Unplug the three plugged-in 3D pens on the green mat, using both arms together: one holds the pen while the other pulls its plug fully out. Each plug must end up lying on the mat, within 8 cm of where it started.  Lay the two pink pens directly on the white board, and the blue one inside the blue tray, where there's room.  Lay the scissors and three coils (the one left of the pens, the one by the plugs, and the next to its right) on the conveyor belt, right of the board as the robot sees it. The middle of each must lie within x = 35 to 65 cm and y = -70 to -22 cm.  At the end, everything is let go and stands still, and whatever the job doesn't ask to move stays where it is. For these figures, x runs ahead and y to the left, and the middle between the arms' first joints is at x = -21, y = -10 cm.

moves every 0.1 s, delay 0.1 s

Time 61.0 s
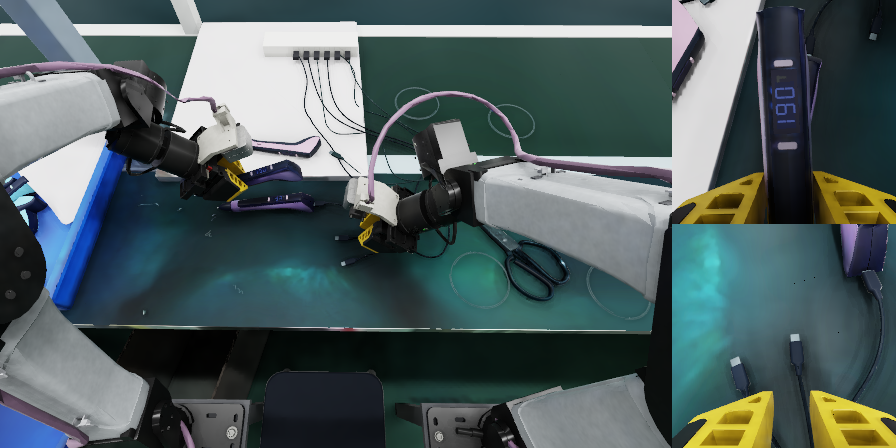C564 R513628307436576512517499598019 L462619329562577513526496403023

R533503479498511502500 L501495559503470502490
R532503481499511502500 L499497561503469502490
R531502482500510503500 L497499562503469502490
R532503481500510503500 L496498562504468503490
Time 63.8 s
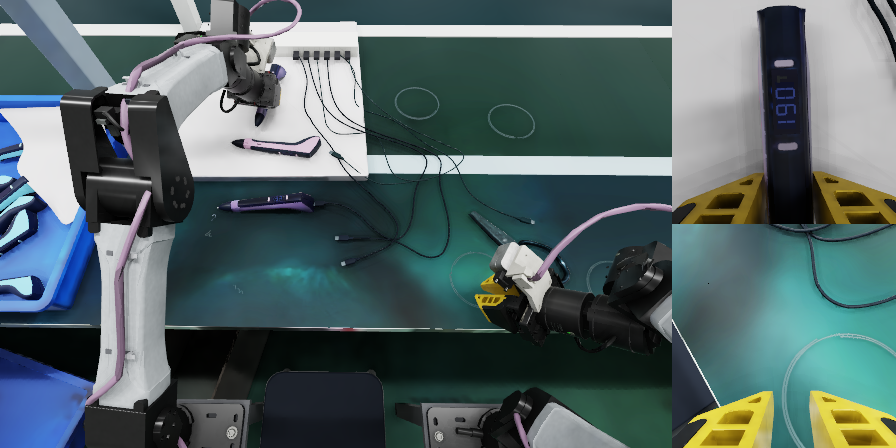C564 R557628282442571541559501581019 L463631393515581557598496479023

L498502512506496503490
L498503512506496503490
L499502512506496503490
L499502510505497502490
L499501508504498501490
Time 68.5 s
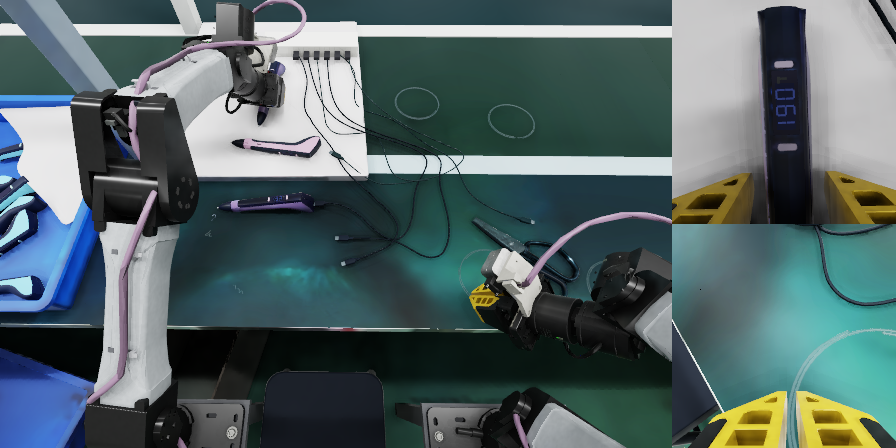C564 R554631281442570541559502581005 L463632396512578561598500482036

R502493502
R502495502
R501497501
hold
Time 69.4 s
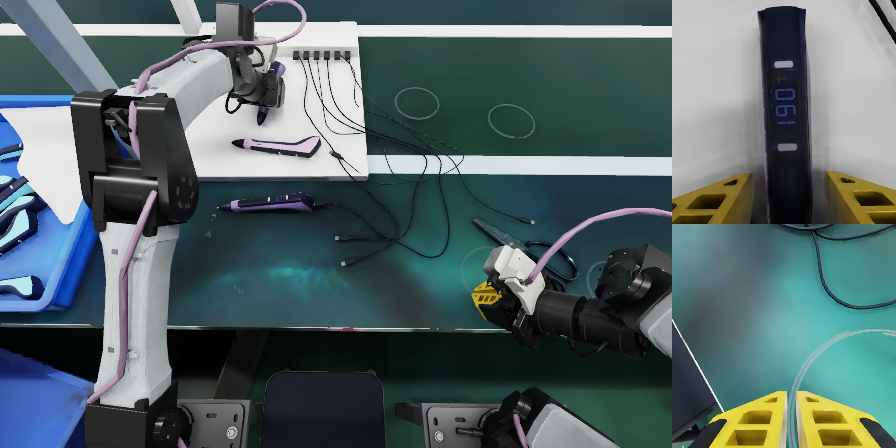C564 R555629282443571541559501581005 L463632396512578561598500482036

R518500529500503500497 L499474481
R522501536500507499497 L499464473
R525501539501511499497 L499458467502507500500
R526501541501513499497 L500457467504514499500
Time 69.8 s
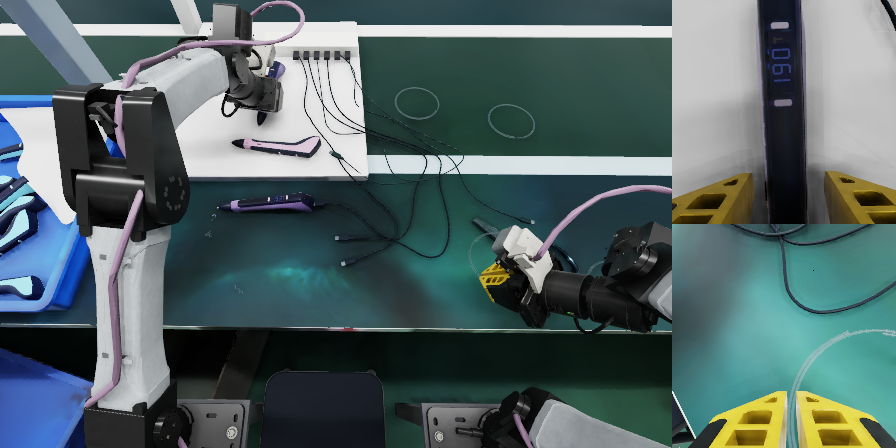C564 R560629290444571542561502579005 L462630389511581558598499482036

R527502542501515500497 L502468465504521499500
R528502543501515499497 L503478465504526499500
R528502544501515499497 L501487464503528499500
R529501545501516499497 L501490463504529499500
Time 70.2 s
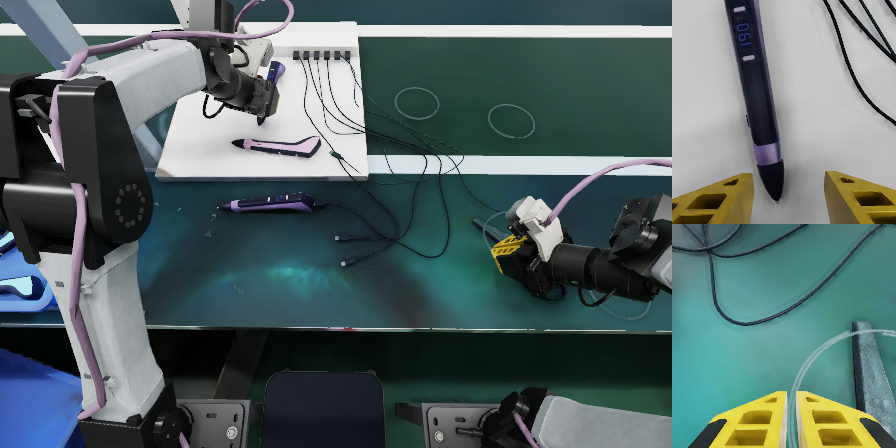C564 R567629302450572548571502570005 L463622378522581555593499464036

R529501545501516499497 L504489462504530498500
R530501544502516499497 L506487461505530498500
R530501544502516500497 L507487461505530497500
R530501545502516499497 L507489457504531497500
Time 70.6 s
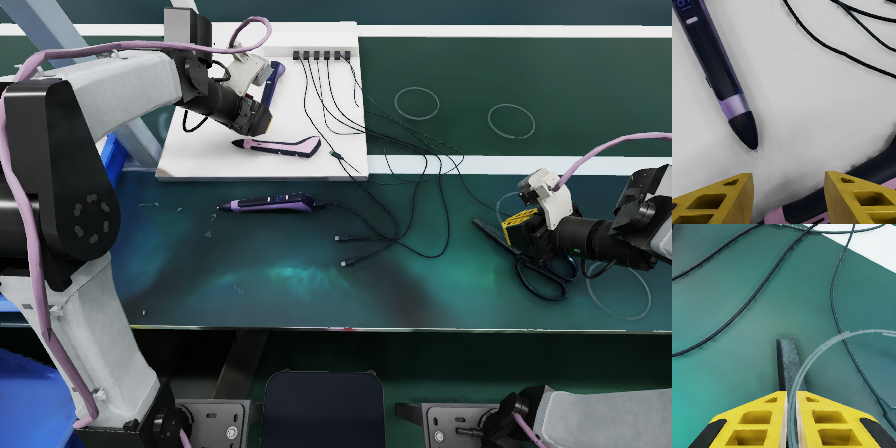C564 R575629314457572554580503559005 L463622367536580548581499442036

R530501545502516499497 L507492455502531497500
R530501545502516499497 L506494452501531497500
R531501545502516499497 L507495450501531497500
R531501545502516499497 L506495448500531497500
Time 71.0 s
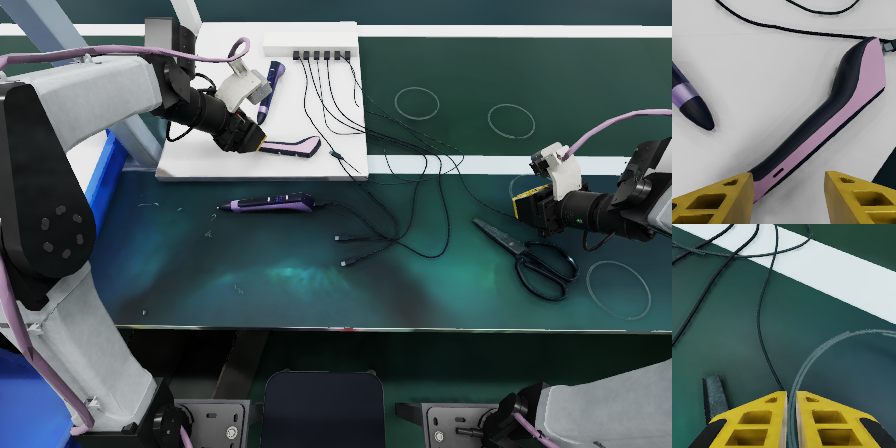C564 R582629326466573559588503547005 L463621356548579537562499422036

R531501545502516498497 L506495448500530497500
R530501544502516498497 L506495447500530497500
R531501544502516498497 L506499445499530496500
R531501544502516499497 L506501445499530496500
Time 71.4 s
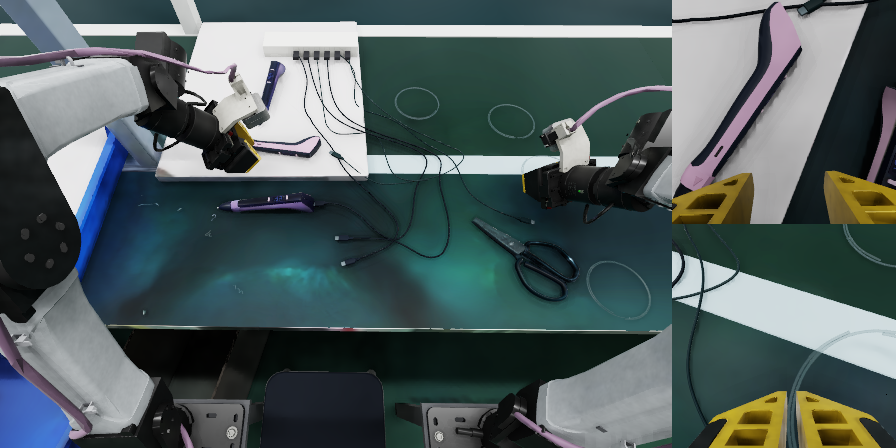C564 R590628339475573563594503534005 L464621344556580523538500408036

R532502544502516499497 L505507448498529495500
R531502543502516498497 L505511452498528495500
R531503543502516498497 L505514462498522495500
R531503543502516498497 L504520471497516495500
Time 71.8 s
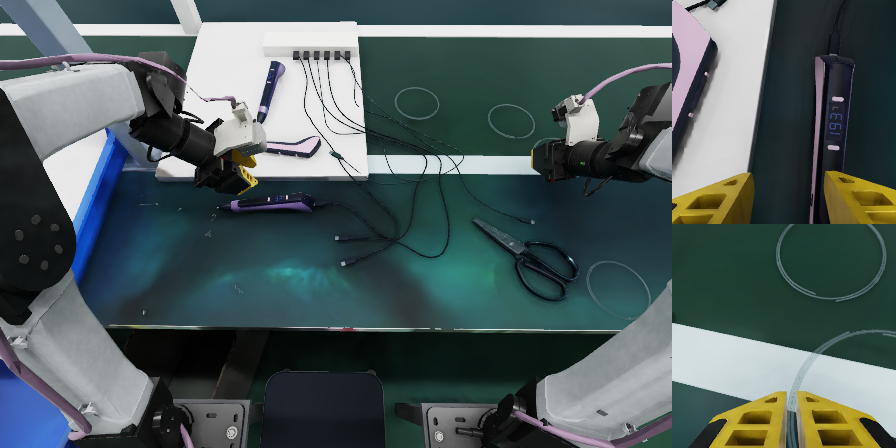C564 R598628351484574566598503520005 L464623334559580509512502401036

R531503543502516498497 L504518478495509495500
R531504542502516499497 L504514482494505495500
R530507540501516499497 L503508484494502495500
R530509539500517499497 L503504486494501495500
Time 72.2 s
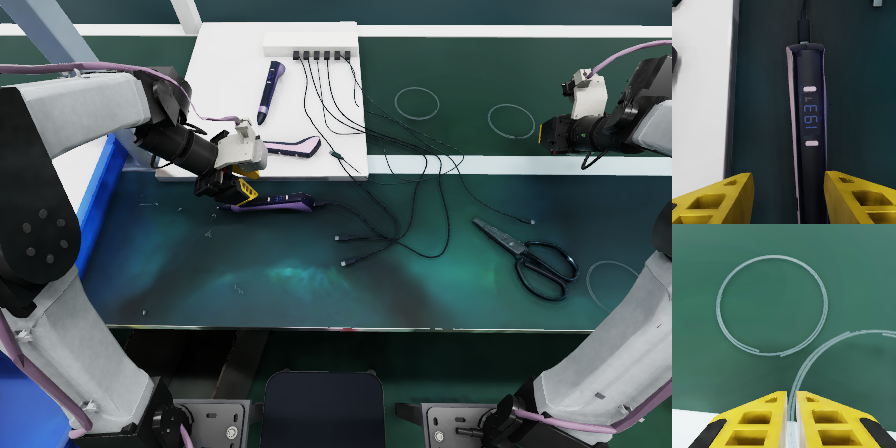C564 R607627365495573568600501506005 L464626331560580504502503400036

R528513536500515500497 L503504486494501495500
R526516532500513500497 L503504486494500495500
R521517524500511500497 L503504487494500495500
R517520518499508499497 L502503490495500496500
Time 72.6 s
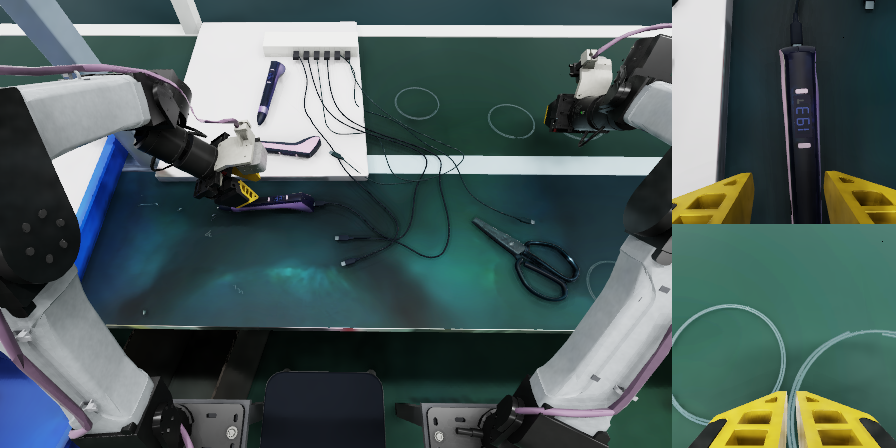C564 R614628376504573569600501493005 L465627329562579502501502400036

R513520515500505499497 L502501495497500498500
R512519514500503499497 L501500498
R511518513
R509514510
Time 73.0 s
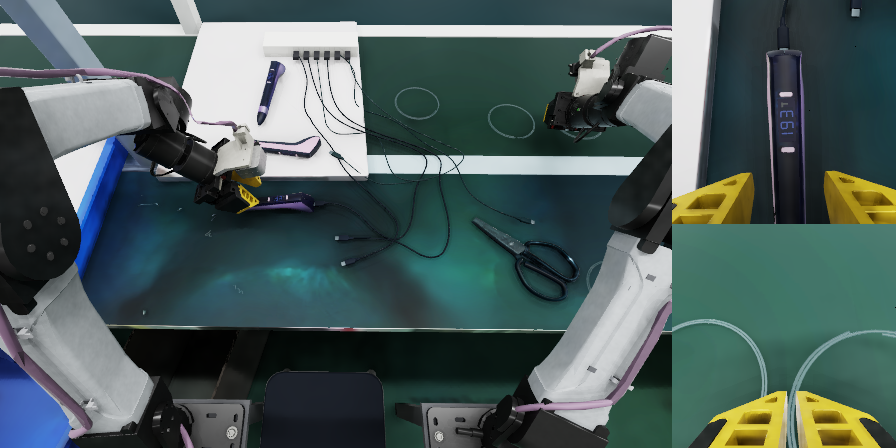C564 R617632380506574567599501489005 L465627327564577499501498400036

R508514508
R507515507
R508517507502501498497
R508518508502501498497
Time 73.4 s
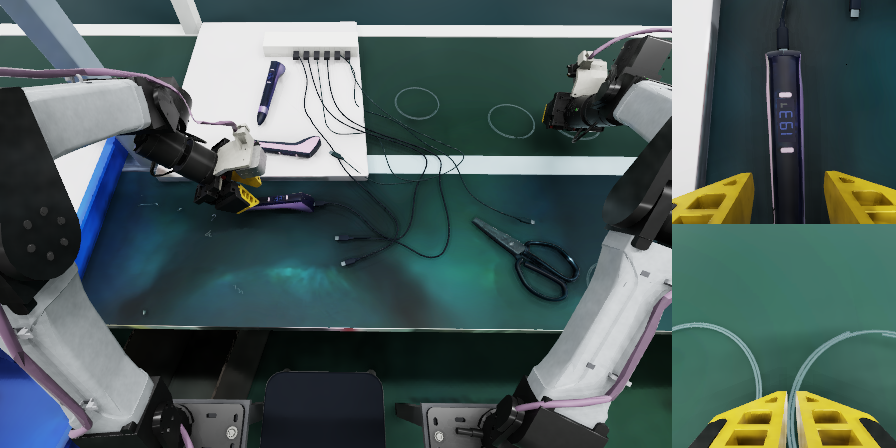C564 R617634381506574566599502489005 L465627327564577499501498400036

R508516508502501498497
R508511508503501497497
R508507508504501497497
R508505507504501497497
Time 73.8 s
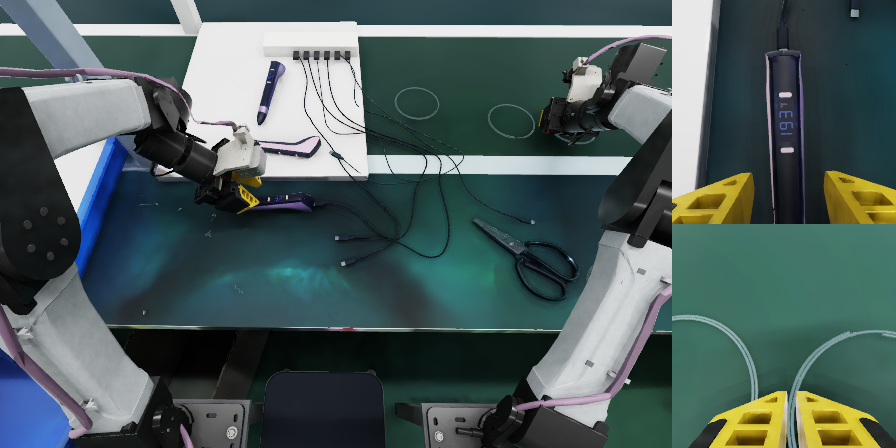C564 R617637381506575565599502489005 L465627327564577499501498400036

R507505507504501497497
R507506507504501497497
R507506506503501498497
R505507504
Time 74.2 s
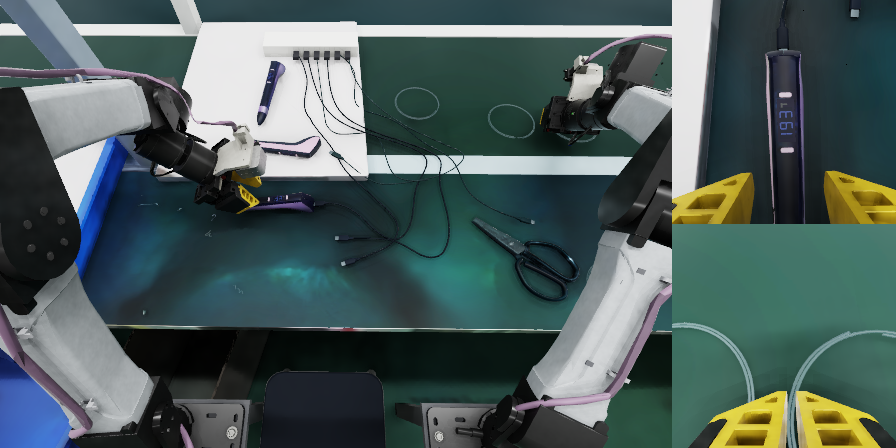C564 R618636383507574567599501488005 L465627327564577499501498400036

R504504502
R503499501
R502497501
R502498500
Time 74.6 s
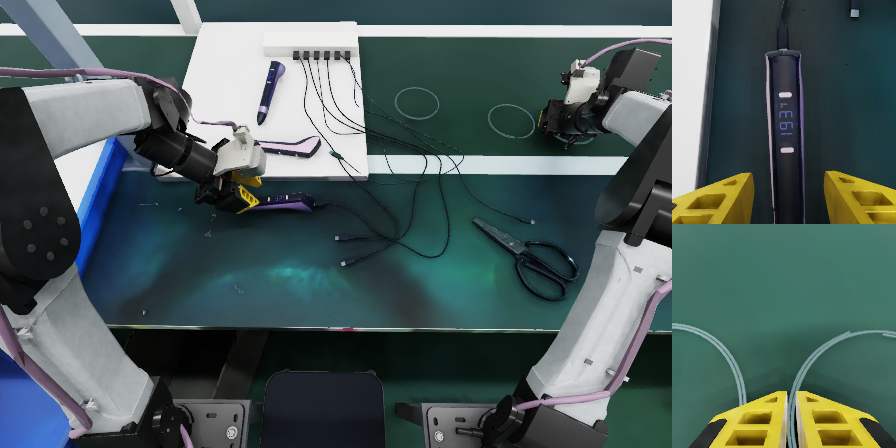C564 R619639383508573568599500488005 L465627327564577499501498400036

hold
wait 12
R499499500500500500514
R499499500500500500514
R499499500500500500511
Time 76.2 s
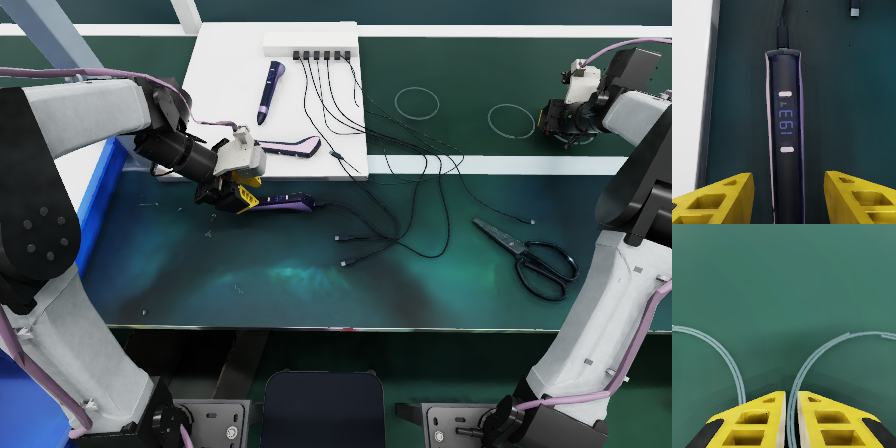C564 R619638383508573568599500488012 L465628327564577499501498400036

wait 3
R498490497
R496481495
R486473489500496500500
R478464484500493500500
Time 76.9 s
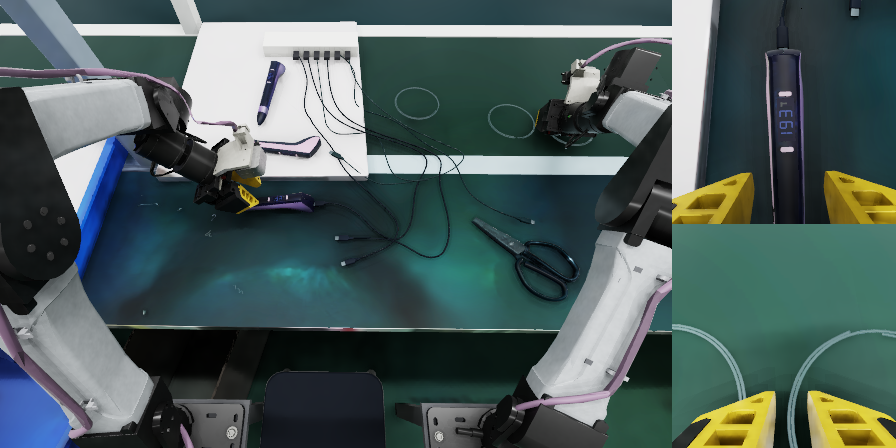C564 R618638383508574567599501488017 L465628327564577499501498400036

R467462482501488499500
R459464484502483499500
R451476485502480499500
R448486484501479499500
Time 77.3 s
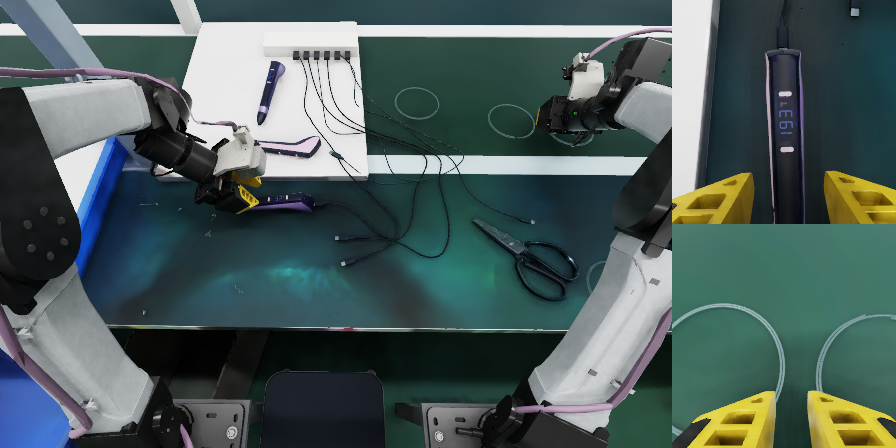C564 R612631377502574567600501495017 L465628327564577499501498400036

R448491483500478499500
R450489484502478499500
R451485485503478499500
R451484484503478499500
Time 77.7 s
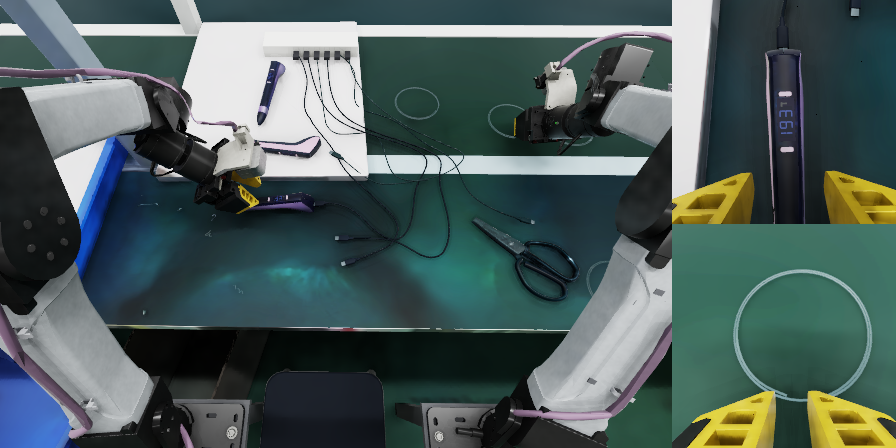C564 R597632371489576564599502514017 L465628327564577499501498400036

R451484484504478499500
R450486483503478499500
R449489481503478500500
R450489481502478500500
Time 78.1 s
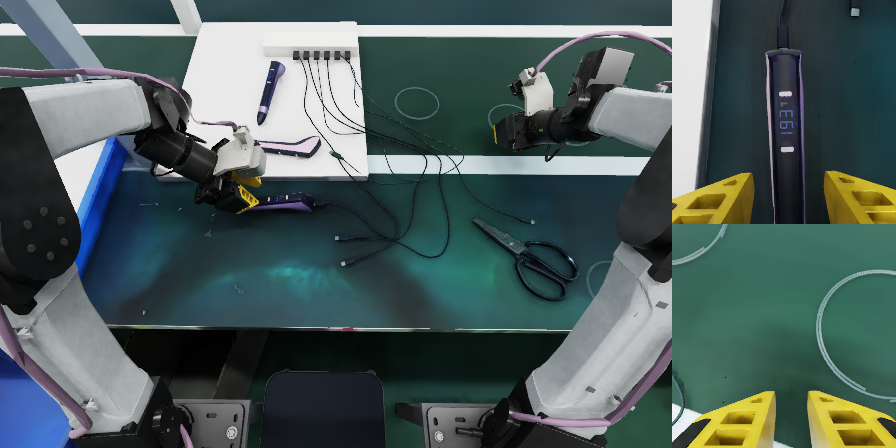C564 R584630367478576561595502532017 L465628327564577499501498400036

R449490479502478500500
R450490479501478500500
R450491477501478501500
R450491476501478501500
